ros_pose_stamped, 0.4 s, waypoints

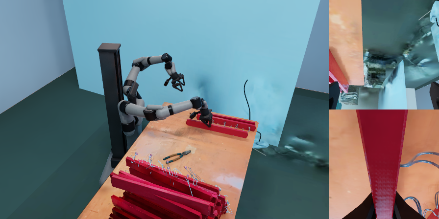R 581 -177 69, 36 -10 -93, 24 97 -1, 14. L 380 178 141, 58 -7 -81, 12 99 0, 89. Base. Camera 455 -1728 1239, -9 82 -56, 99 11 0
right_pose: {position: {x: 0.5806, y: -0.1774, z: 0.0694}, orientation: {x: 0.118, y: 0.974, z: -0.029, w: 0.189}}
right_gripper: {position: 0.0144}
left_pose: {position: {x: 0.3800, y: 0.1777, z: 0.1414}, orientation: {x: 0.059, y: 0.950, z: -0.019, w: 0.305}}
left_gripper: {position: 0.0889}
base: {forward: 0.0000, left: 0.0000, turn_left: 0.000}

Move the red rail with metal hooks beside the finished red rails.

right_pose: {position: {x: 0.5897, y: -0.1710, z: 0.0571}, orientation: {x: 0.117, y: 0.975, z: -0.029, w: 0.185}}
right_gripper: {position: 0.0000}
left_pose: {position: {x: 0.3799, y: 0.1777, z: 0.1414}, orientation: {x: 0.059, y: 0.950, z: -0.019, w: 0.305}}
base: {forward: -0.0001, left: 0.0000, turn_left: 0.000}
